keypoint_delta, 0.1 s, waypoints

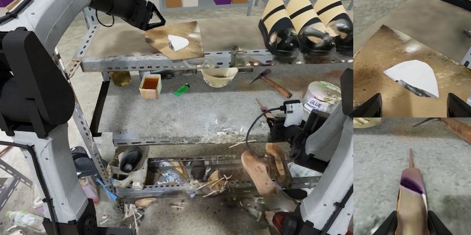R 329 546 481, -16 37 91, 99 2 16, 28. L -69 228 595, 66 51 55, 63 2 -78, 60. Camera 558, -2 74 68, 100 3 0

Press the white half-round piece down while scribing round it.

R500499501526502504471501495 L500502501503502494497501502
